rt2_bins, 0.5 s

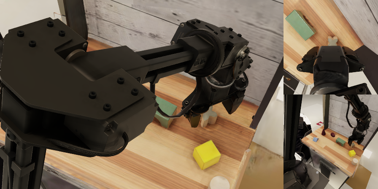R 333 -103 52, 1 -1 -100, 76 -65 2, 51. Camera 11 -144 601, 47 23 -85, 44 -90 0

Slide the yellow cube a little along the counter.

0 104 119 131 130 128 135 0
